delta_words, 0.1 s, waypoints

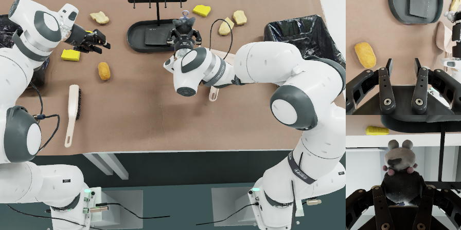R 50 1020 787, 0 22 98, -100 -1 0, 55. L -263 992 662, 61 79 11, 79 -61 3, 47. Camera 1163, 1 93 36, 100 -1 0

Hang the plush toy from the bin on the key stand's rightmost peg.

R left 7 down 18 away 14 tipnear 2 ccw 2 tipright 3 close 40 L right 0 cw 1 tipright 1 close 1
